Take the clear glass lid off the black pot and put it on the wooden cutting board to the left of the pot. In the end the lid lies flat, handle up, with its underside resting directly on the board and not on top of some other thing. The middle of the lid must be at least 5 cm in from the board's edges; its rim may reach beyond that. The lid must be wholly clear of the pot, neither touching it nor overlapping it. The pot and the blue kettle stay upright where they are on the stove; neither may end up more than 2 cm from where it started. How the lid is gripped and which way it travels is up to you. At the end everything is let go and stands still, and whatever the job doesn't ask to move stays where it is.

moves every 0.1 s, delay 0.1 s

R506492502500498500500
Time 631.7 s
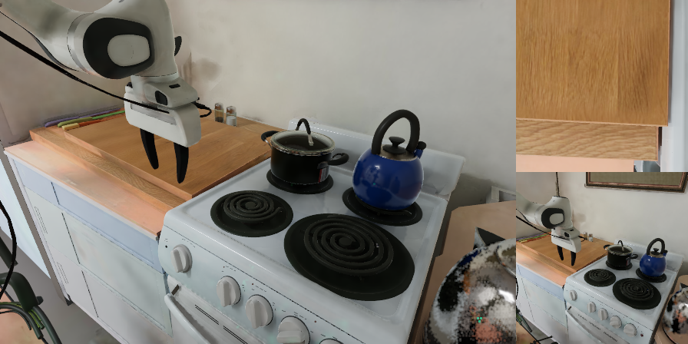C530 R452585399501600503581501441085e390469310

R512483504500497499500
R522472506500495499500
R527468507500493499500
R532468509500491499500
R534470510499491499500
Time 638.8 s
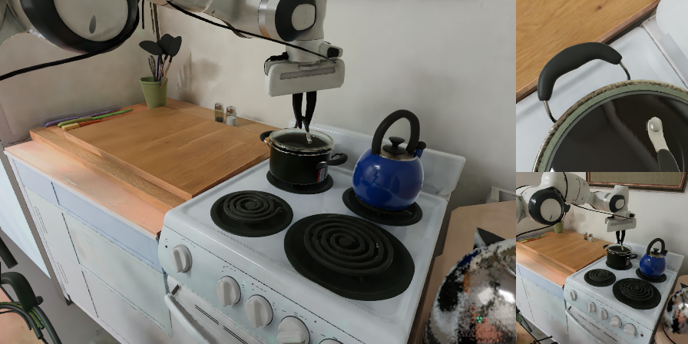C530 R533569442508599508596490527011e442500352

R498479499
R498485500
R500493500
R500497501
hold
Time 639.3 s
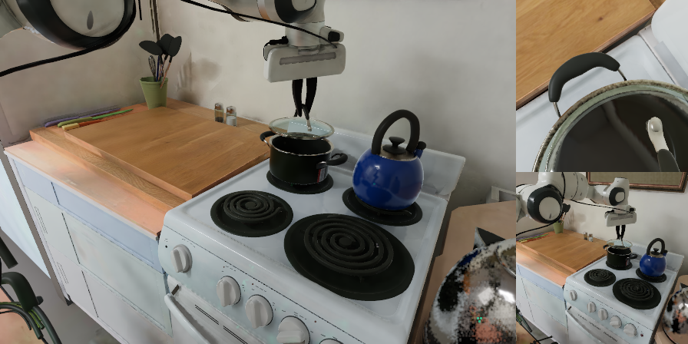C530 R532561442507599508596491527011e441499352

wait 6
R490499504
R481497508
R470496512
R468497512
R468499511
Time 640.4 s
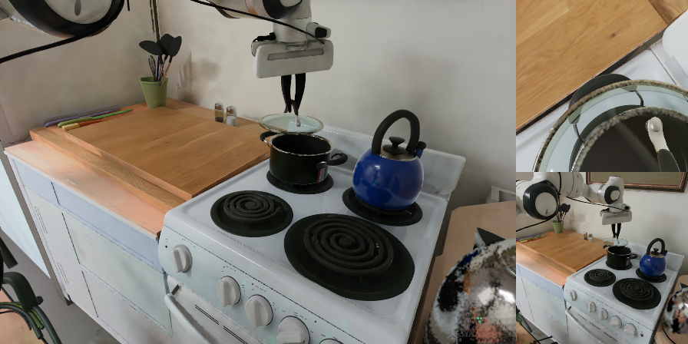C530 R525560446508599508596490527011e438497352

R469500512
R469499512
R468500512
R468502512
R468503512
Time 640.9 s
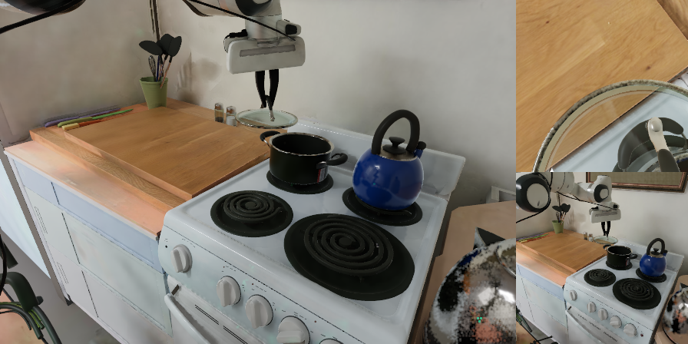C530 R509559453508599508596490527011e431491351

R469504512
R469504512
R469505512
R470507512
R470510511
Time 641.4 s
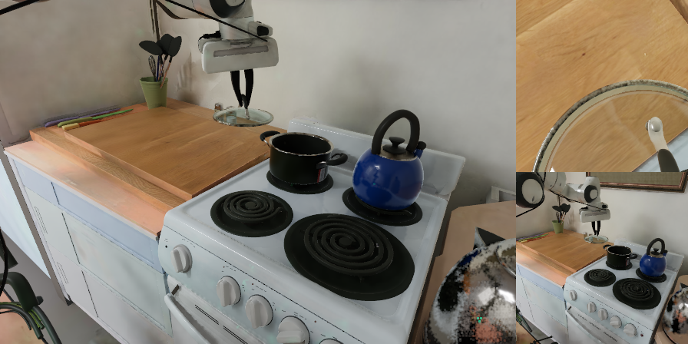C530 R491562460508599508596490527011e424488352

R471511511
R471514510
R473516510
R476521509
R478524509
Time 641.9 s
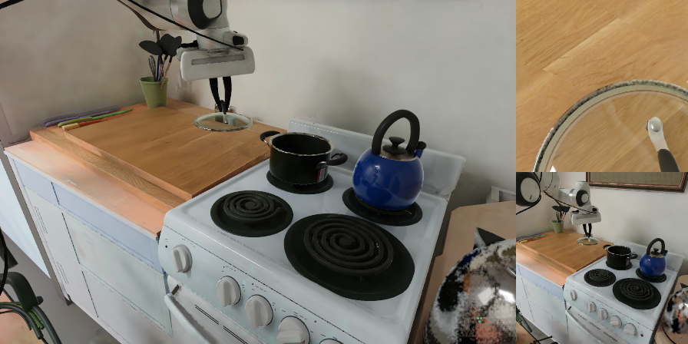C530 R476569466508599508596490527011e421488354

R482528508
R486530506
R494518502
R497512501
R497511501
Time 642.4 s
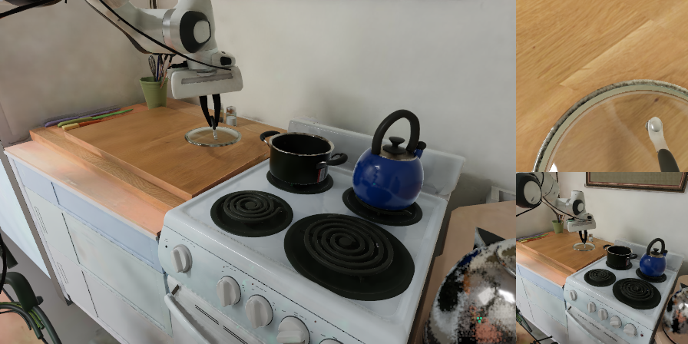C530 R468581469508599508596490527011e420489356

R496515501
R497516501
R499511500
R499510500
R500507500
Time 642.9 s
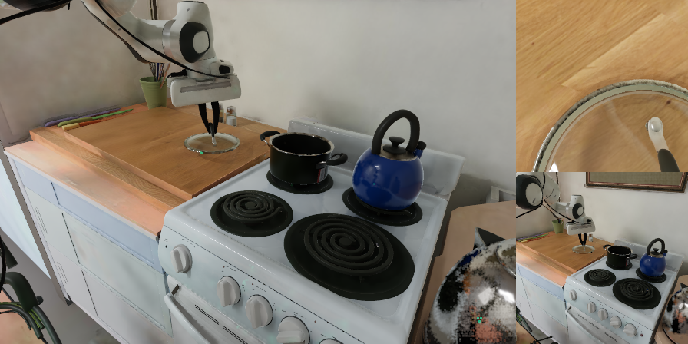C530 R467587470508599508596490527011e420491358

R500507500
R500506500
R499508500
R500508500
R500507500
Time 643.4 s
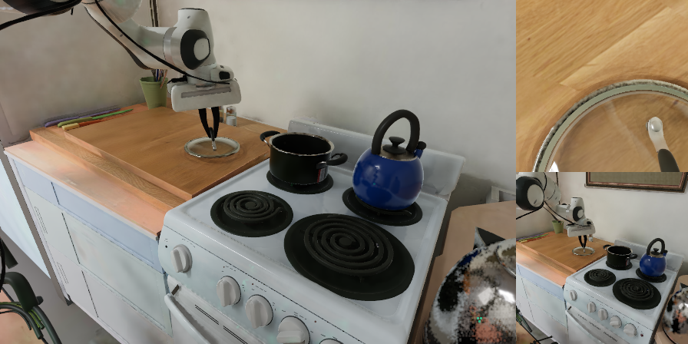C530 R467590470508599508596490527011e421491358

R500507500
R499505500
R499503500
hold
hold
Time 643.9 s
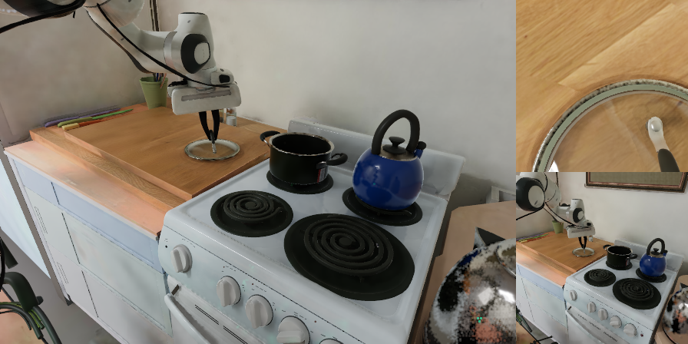C530 R467593470508599508596490527011e421492359

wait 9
R500501499499500500521
R500500499499500500521
R500496500500500500536
R501491501501500500522
R500482499501500500528
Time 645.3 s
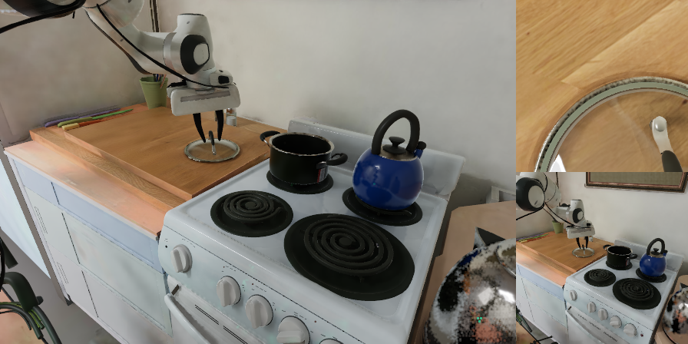C530 R467593470508599508596490527046e421492359

R499474498500500501519
R497462496500500501525
R497456496500500501516
R498459497500500500508
R498465497
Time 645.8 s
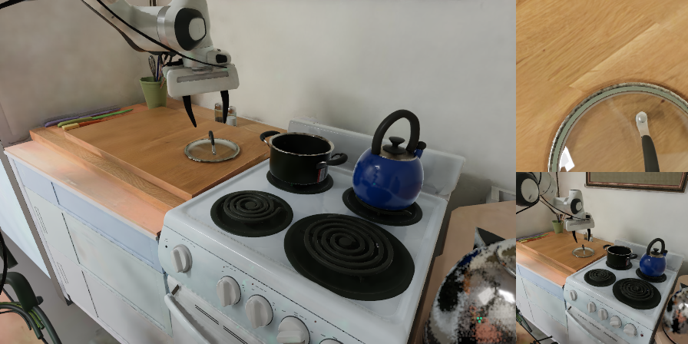C530 R466577469509599508596490527084e418488355

R499482499
R500493500
hold
R501498501
R501497501
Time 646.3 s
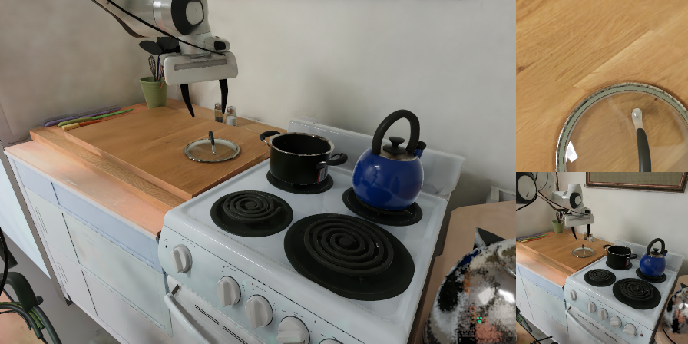C530 R465572468509599507596490527084e417486353

R501497501
R500498500
hold
hold
hold
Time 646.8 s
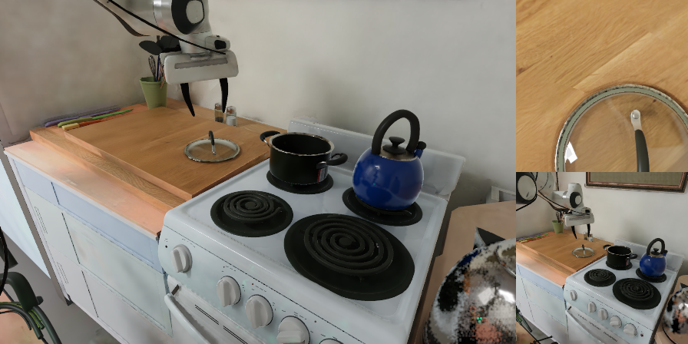C530 R465571468508599508596490527084e417486353

hold
hold
hold
hold
hold
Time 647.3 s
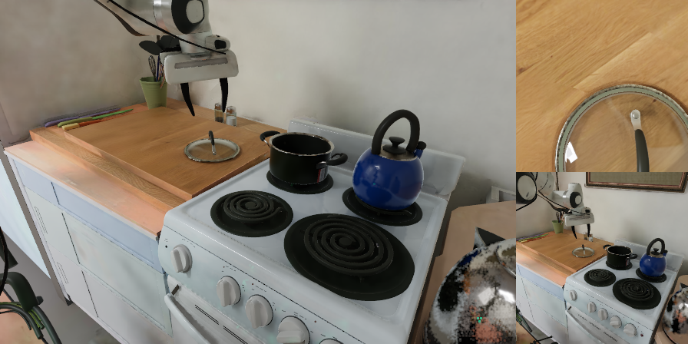C530 R465571468508599508596490527084e417486353

hold
hold
hold
hold
hold
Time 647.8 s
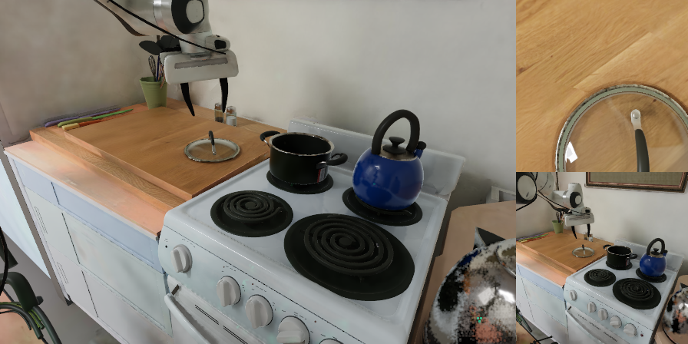C530 R465571468508599508596490527084e417486353

done
